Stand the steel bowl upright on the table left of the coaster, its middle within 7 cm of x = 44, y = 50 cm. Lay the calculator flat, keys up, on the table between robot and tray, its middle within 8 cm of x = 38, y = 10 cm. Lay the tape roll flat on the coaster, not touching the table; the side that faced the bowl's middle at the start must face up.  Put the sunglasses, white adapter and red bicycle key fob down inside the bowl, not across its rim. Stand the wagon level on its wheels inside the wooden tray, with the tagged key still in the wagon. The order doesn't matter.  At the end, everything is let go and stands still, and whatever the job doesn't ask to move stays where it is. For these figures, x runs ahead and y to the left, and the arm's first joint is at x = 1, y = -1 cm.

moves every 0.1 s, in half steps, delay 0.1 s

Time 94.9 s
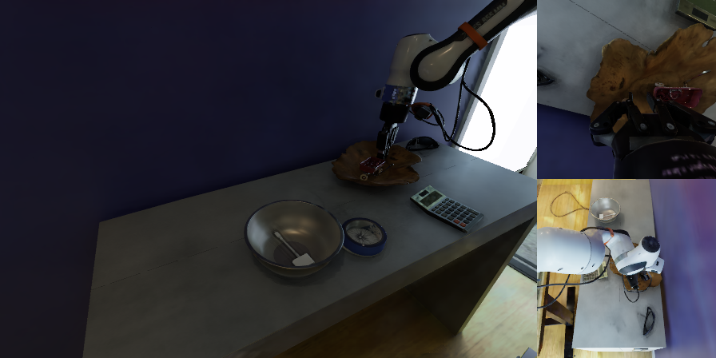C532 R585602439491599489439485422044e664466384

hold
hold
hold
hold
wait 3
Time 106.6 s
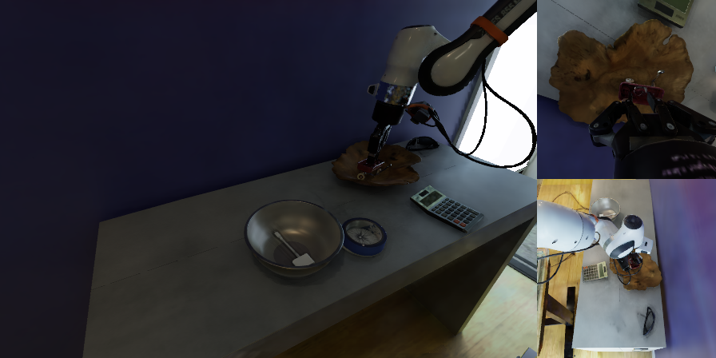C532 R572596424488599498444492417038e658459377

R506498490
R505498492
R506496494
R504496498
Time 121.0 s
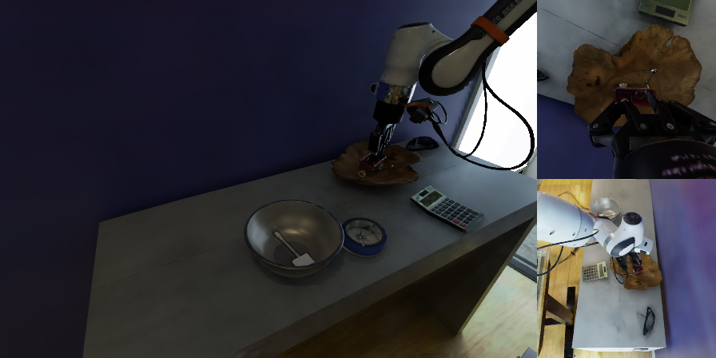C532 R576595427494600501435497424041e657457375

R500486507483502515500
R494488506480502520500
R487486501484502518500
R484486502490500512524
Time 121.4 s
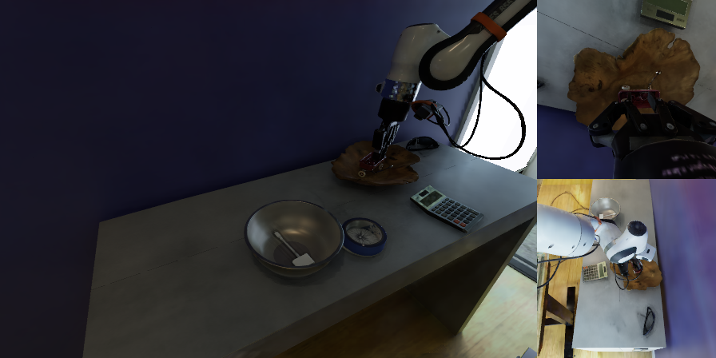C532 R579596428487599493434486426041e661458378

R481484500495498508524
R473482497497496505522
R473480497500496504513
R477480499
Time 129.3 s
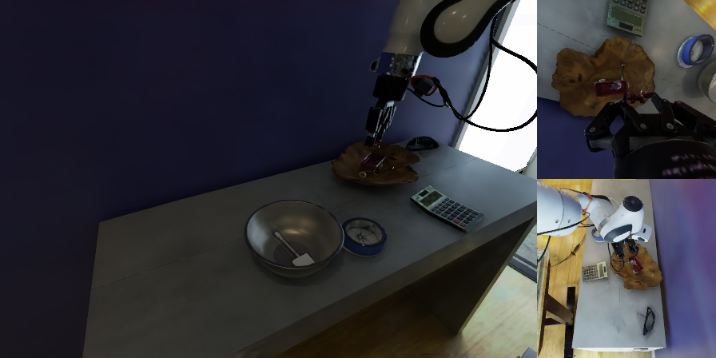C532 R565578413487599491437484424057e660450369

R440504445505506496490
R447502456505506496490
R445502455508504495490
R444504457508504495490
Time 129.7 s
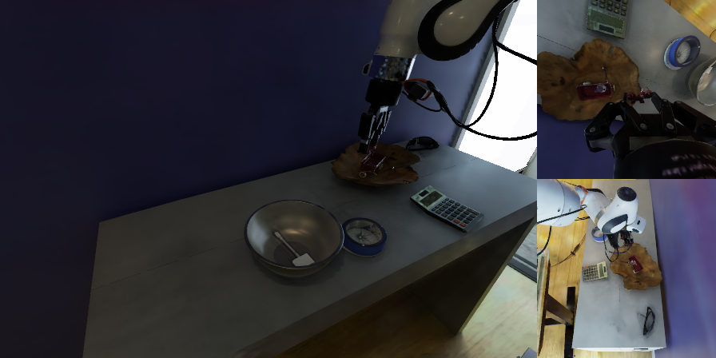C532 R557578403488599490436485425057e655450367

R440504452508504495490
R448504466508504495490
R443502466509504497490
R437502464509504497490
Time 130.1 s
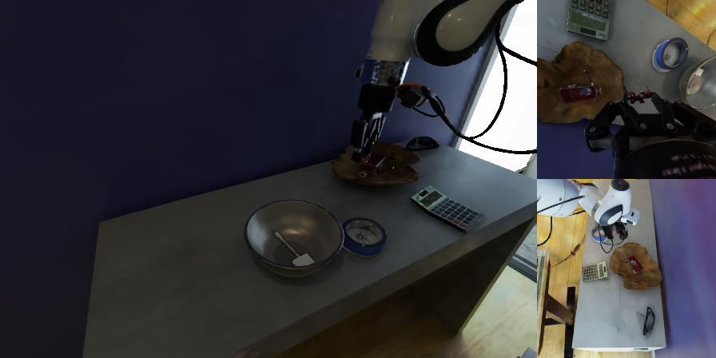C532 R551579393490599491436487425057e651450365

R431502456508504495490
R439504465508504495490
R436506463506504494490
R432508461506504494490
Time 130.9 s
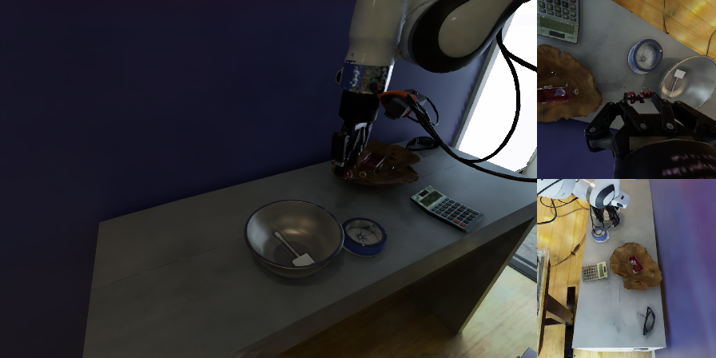C532 R536577375494600495435492424057e640451360

R420518454505504496490
R428518461505504496490
R427518458505504496490
R426518457505504496490
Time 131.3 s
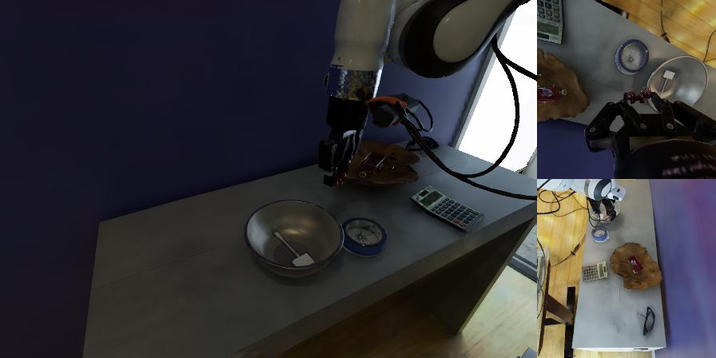C532 R529578366495600496435494424057e634453357

R420520451505504496490
R429520462505504496490
R427524458505504496490
R424526456505506496490
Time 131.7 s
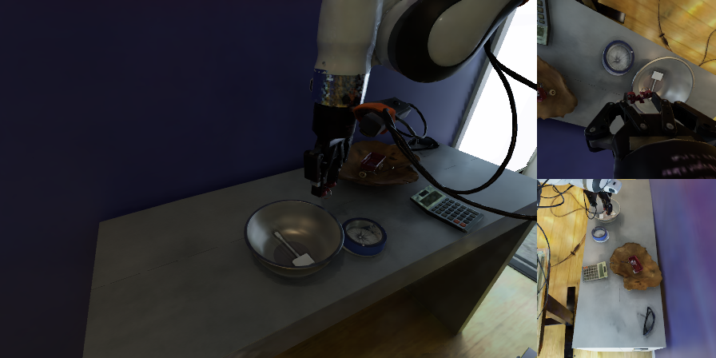C532 R521577357497600497435496424057e628456354

R417530449505506496490
R426528460505504496490
R435554468505504496490
R441578477505504496490
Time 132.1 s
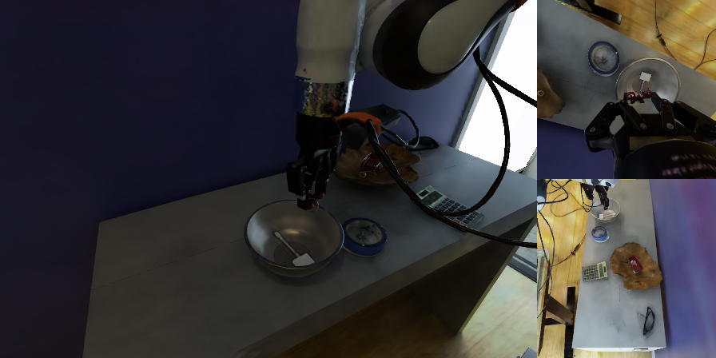C532 R514579348499600497435497424057e622461352

R444598480505504496490
R453586489504504498490
R460590496503504499490
R468588506504504500490
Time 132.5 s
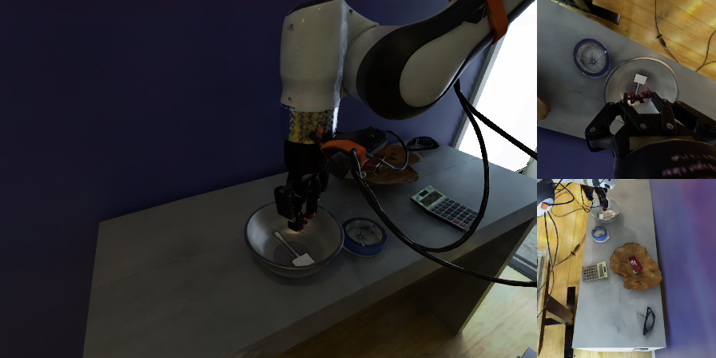C532 R510589344501600497435499424057e616468351

R469586511506504502490
R469582511505504503490
R468574506504504505490
R469562504504504505490
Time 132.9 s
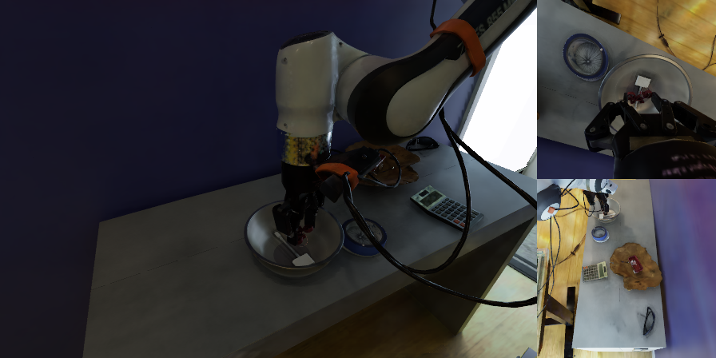C532 R510596345503600497435500424057e613473352

R471554505506504506490
R471548505506504506490
R472546506506504506490
R472546506507504504490
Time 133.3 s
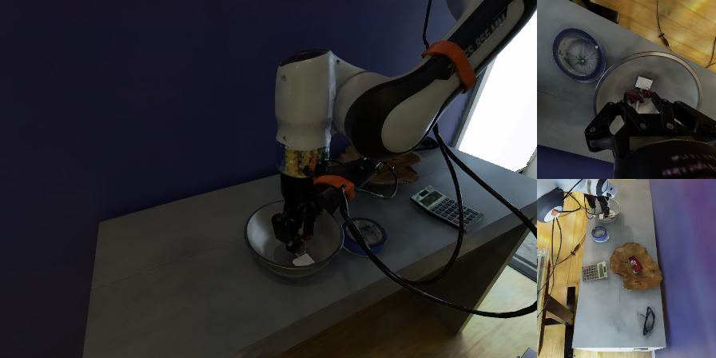C532 R510601345502600497434499424057e612476352

R472546506507502504490
R473546504507502504490
R473542504504502505490
R473536504504504505490
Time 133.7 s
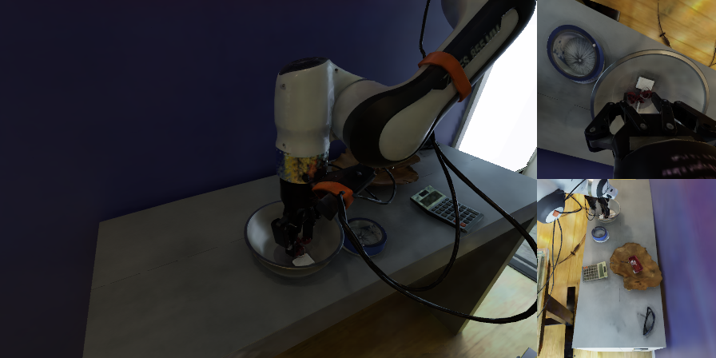C532 R510604345502600497435500424057e611478352

R475532505506504506490
R475528505506502506514
R476526504507502504509
R478526505505502503509
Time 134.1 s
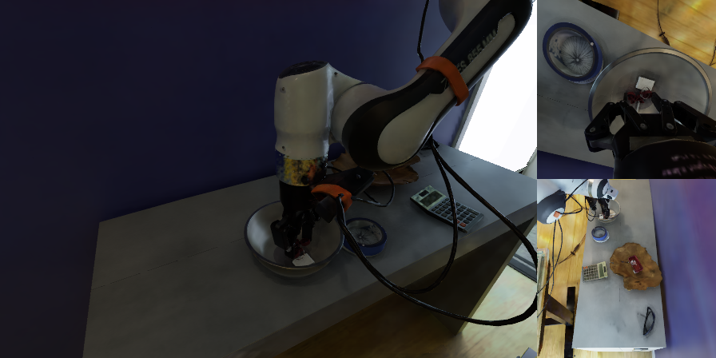C532 R509605345502600498434499425062e610479352

R480524501
R484520502
R492512502
R495504504
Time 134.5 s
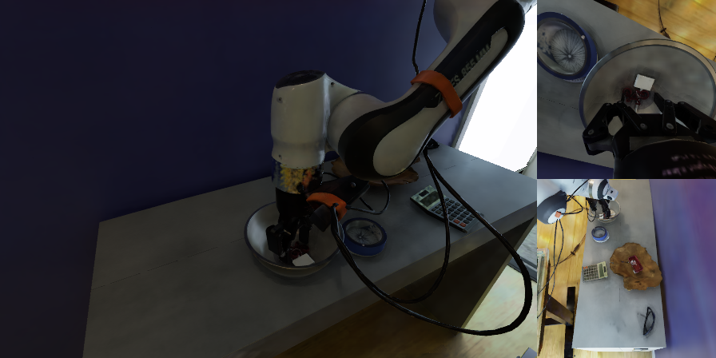C532 R507608345501600499434500425066e609481351

R500496504
R501494503
R504494500
R506496499
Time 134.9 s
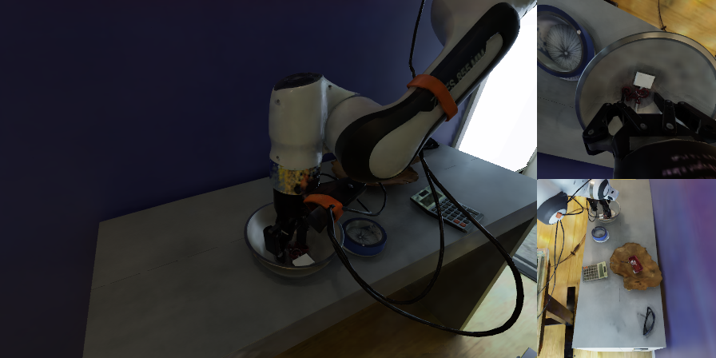C532 R506609346500600499433500425066e608482351

R507496497
R507496497
R507496497
R507496497
R507496497
R507496497
R507496497
R507496497
R507496497
R506496499
R504496500
hold
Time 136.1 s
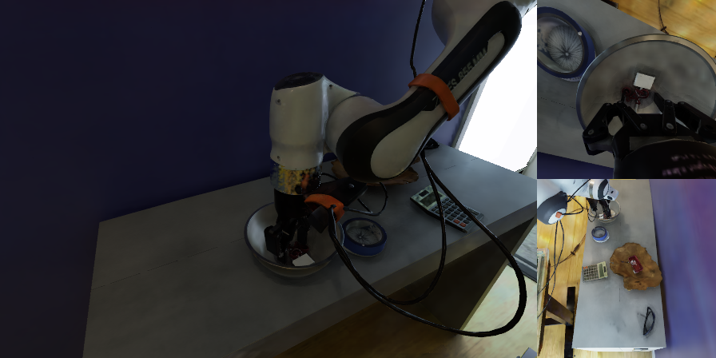C532 R506608346500600500434500425066e609482351

hold
hold
hold
hold
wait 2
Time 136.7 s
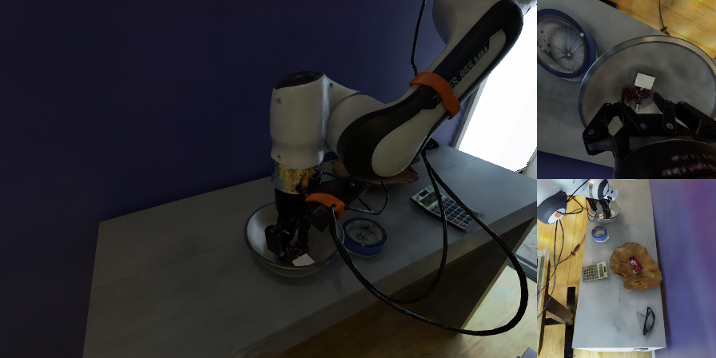C532 R507608346501600500434500425066e609481351

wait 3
R499456497
R499410497
R502368501
R507342504
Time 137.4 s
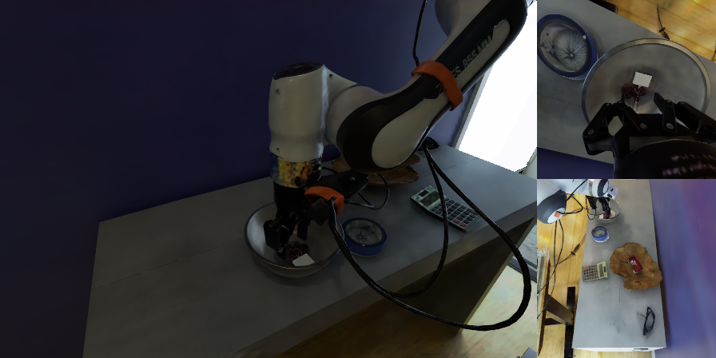C532 R506600345500600499433499426066e611477351

R531354529502484501500
R554378554503470499500
R570430572501462498500
R577470580500460500500
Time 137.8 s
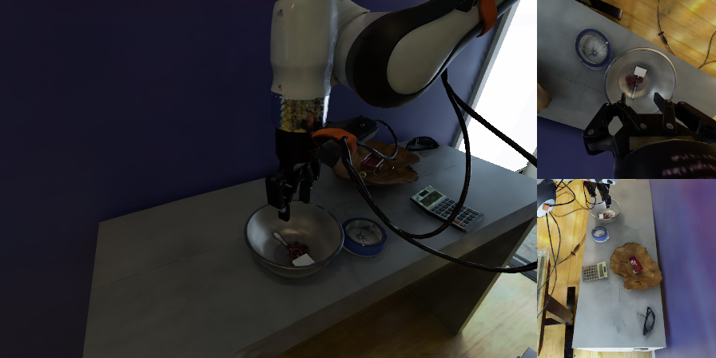C532 R509579351500600500441500419066e618466352

R567496567498464499500
R561506561497464501500
R553506558498460503500
R542502553498464506500
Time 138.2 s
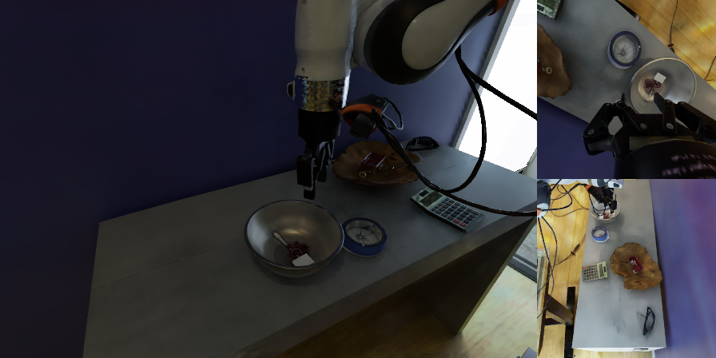C532 R521579362504600499457501410066e626461357

R542498560500462507500
R545496567500460507500
R539496561502464508500
R540496566502462508500
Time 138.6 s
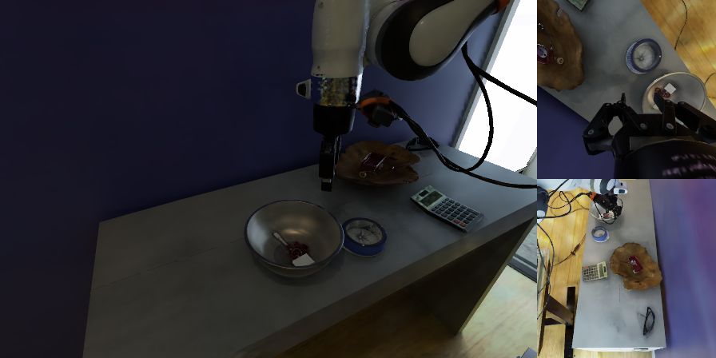C532 R529580372504600498474499403066e632458361

R541496569502460508500
R535496563503464509500
R538496570503462509500e537482509
R542496572503460509500
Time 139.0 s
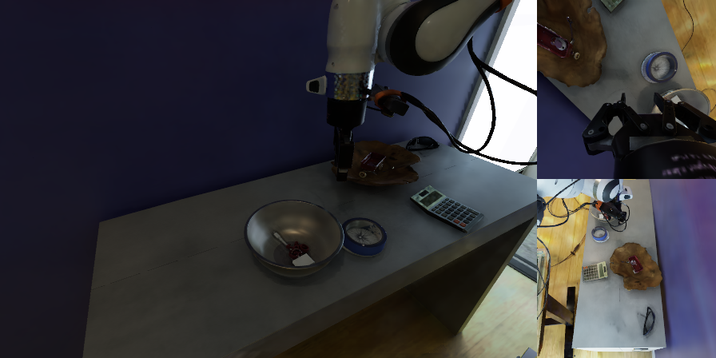C532 R537580381504600497491498400066e638456364

R536496566505462508500
R538496570505462508500
R540494571503460509500
R532494566503464509500
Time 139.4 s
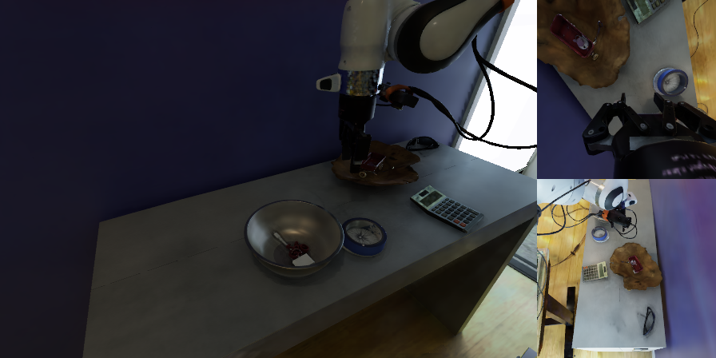C532 R545581390504600498510497401066e643455366

R536494570503462509500
R538496574505460508500
R532496568505462508500
R534496572505462508500
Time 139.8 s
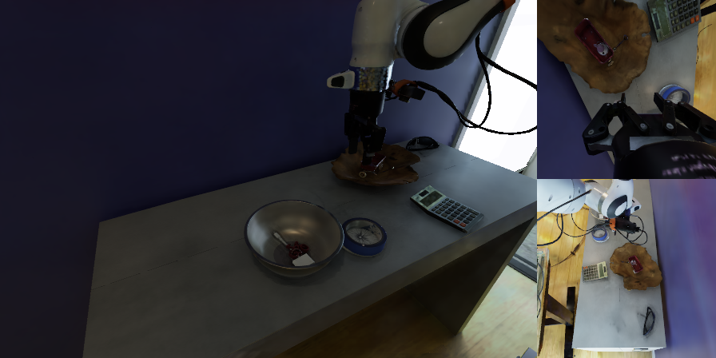C532 R552581399504600497525496403066e648454368

R537496576503460509500
R531494570503462509500
R532496575503462509500
R535496579505460508500
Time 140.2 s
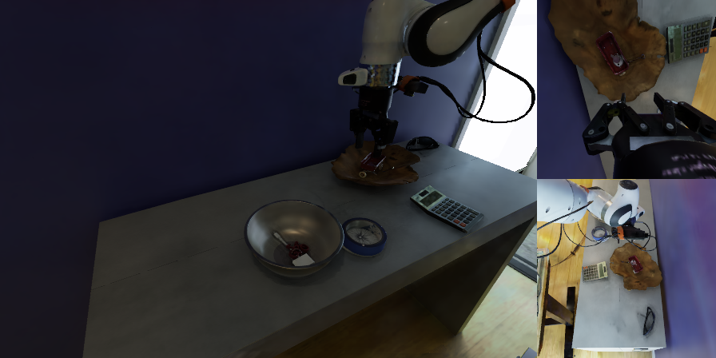C532 R561581409504600497544496410066e654454371

R528498571505462508500
R530506572505462508500
R528512568505462508500
R523516565502464508500
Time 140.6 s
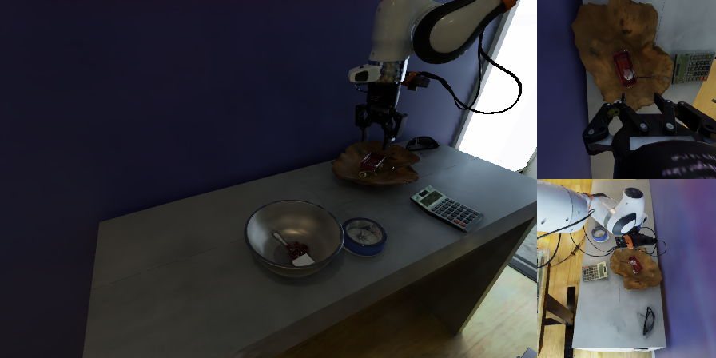C532 R569581419504600499560496420066e659454373

R506514547502474508500
R496520540501478510500
R489524536503478509500
R484526535503480509500
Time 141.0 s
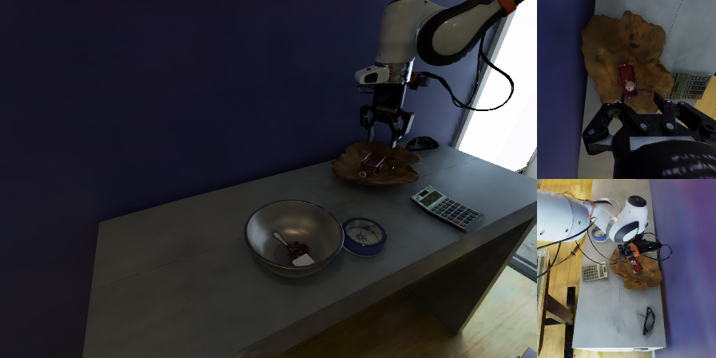C532 R575583423505600498569495428066e661455375

R483526537502482511500
R482524536502486511500
R482522539502488511500
R480520539503488509500
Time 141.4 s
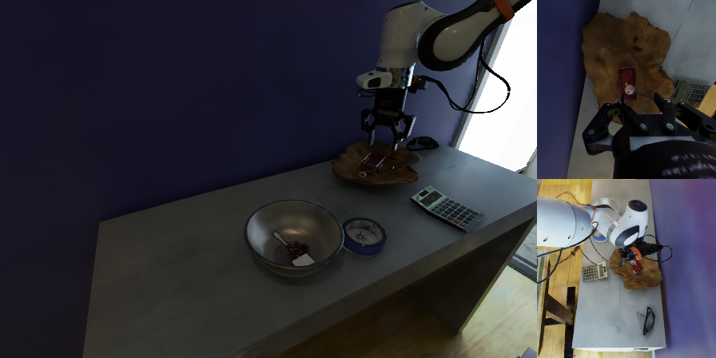C532 R576586424505600498574495433066e662456377

R480520539503488509500
R480518539503488509500
R478516538503492509500
R477512535505494510500
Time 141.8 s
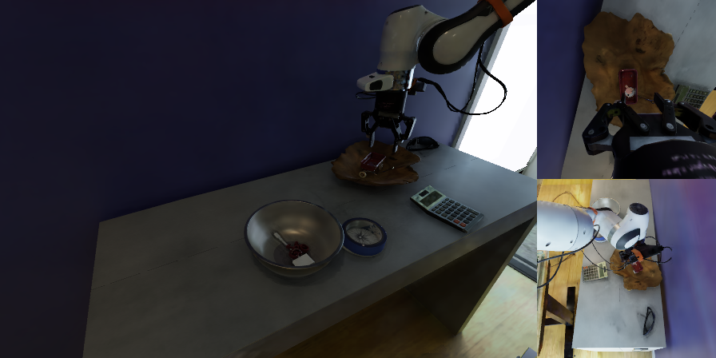C532 R577588425505600498577495436066e663458378

R476510534505496510500
R475508531505496510500
R476508530505498508500
R476508530505498508500
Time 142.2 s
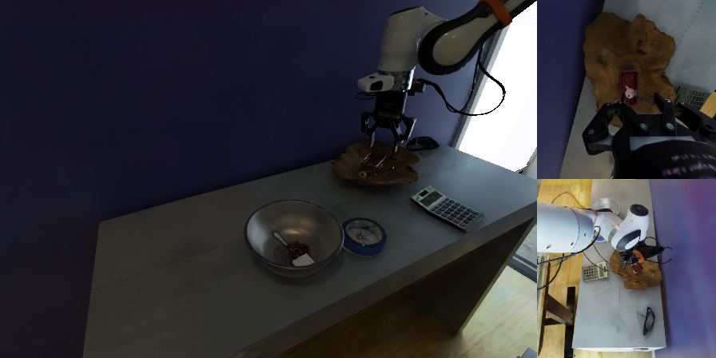C532 R577588426504600498578496437066e663458379

R479508525503498507500
R484508518
R489506510
R493504503
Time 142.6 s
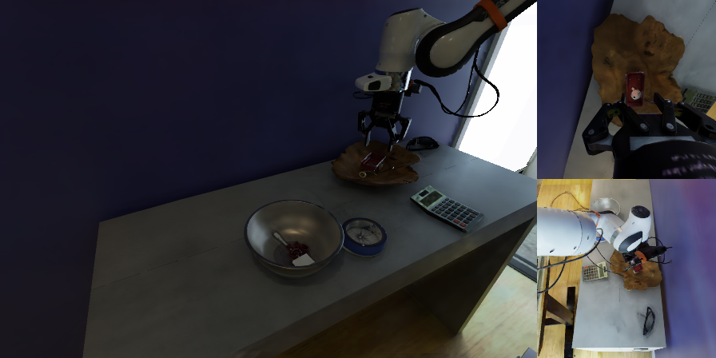C532 R575589430500600499578499437066e663460380

R496500500
R498496499
R501496498
R504496498
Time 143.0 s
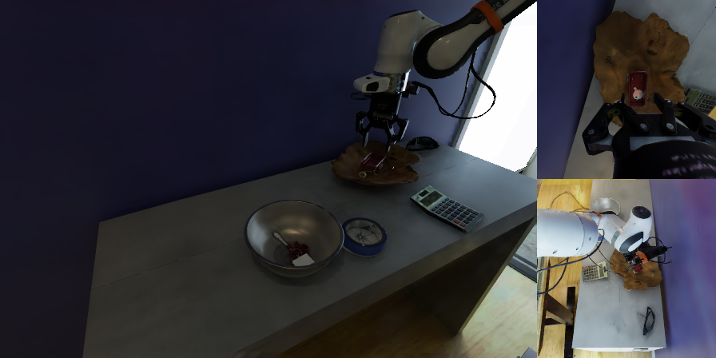C532 R573589430500600499578500438066e663461380

R506496499
R507496500
R506496499
R506496499
R506496499
R506496499
R504496498
R505498496
R505498496
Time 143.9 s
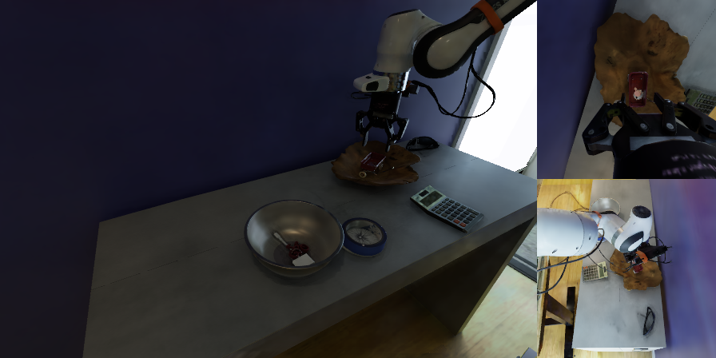C532 R574589430500600500578500438066e663461380

R503500495
R504500493
R503502495
R503500495
hold
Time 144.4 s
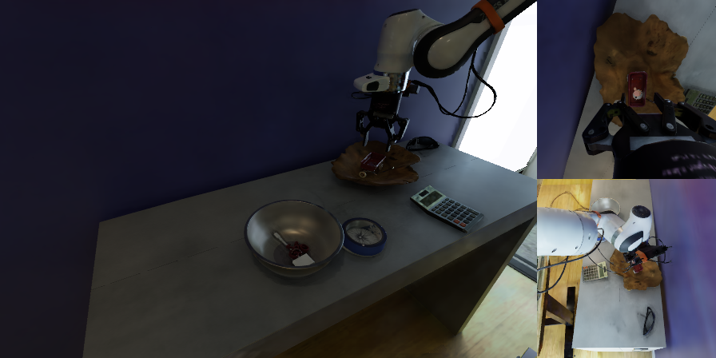C532 R574589430501600500578499438066e663461380

hold
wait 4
R497528501500504500500
R496554502500506500500
R493554503
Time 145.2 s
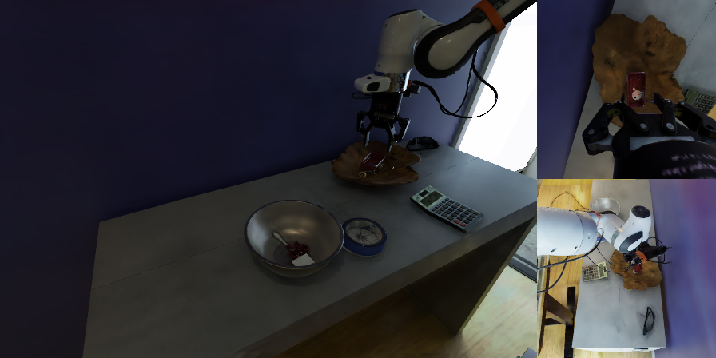C532 R575590429502600500577498436066e662461380

R486564503
R480566506501500506500
R477556509502500508500
R475546513502500508500
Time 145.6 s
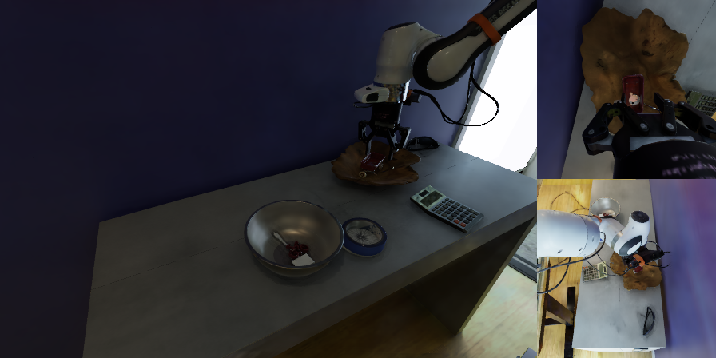C532 R577597428504600499576496435066e661463381

R474536514503500507500
R477530514503498507493
R478528512501498506493
R482528510501498506495
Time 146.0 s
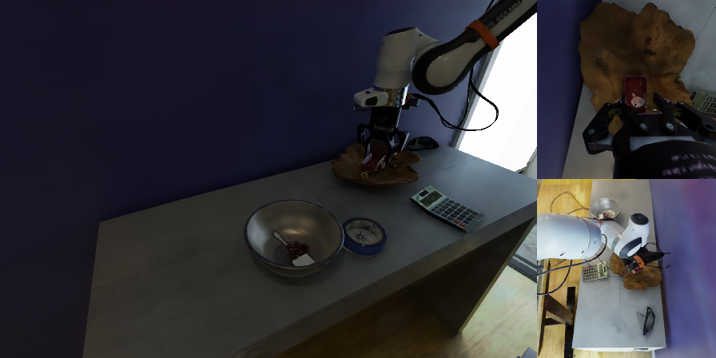C532 R576598429502600500576498435058e660464382

R484530506
R484530506
R484530506
R487528506
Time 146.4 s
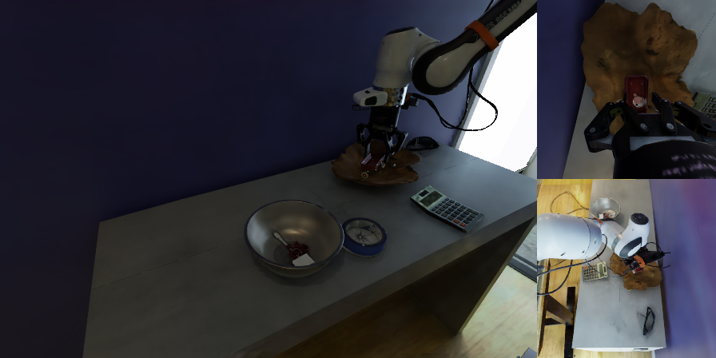C532 R575598429502600500576499435058e660465382

R492526502
R494518501
R491500506
R490484508503500502460
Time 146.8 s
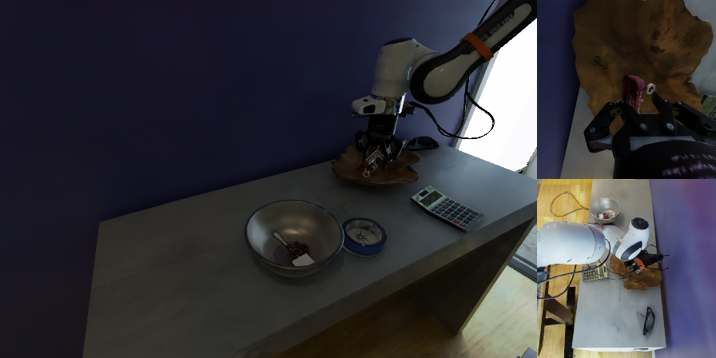C532 R575605429501600498576498435059e660469385

R493476507504500500460
R498478503503500499460
R501482498501500498460
R506486494501500498463
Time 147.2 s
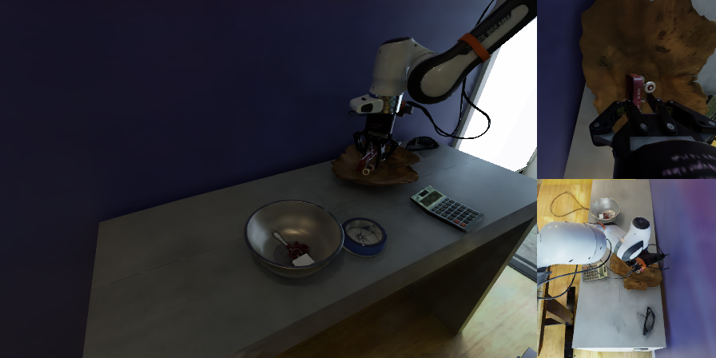C532 R573603431500600500576500435028e659469385

R509492494499500497472
R511496490499500497480
R511500490497500498481
R510500492498500499481
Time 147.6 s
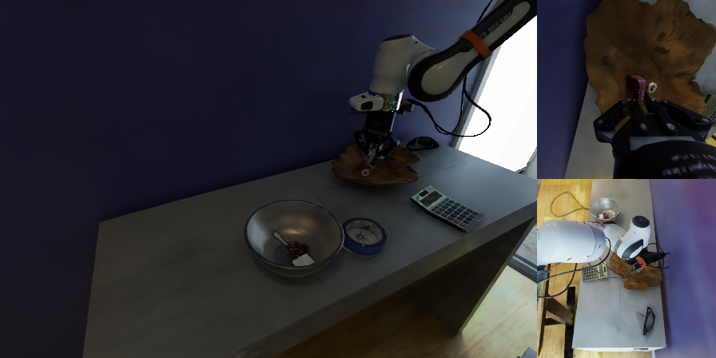C532 R573602430500600500576500436019e659468384

R508498495
R506496499
R504496500
hold
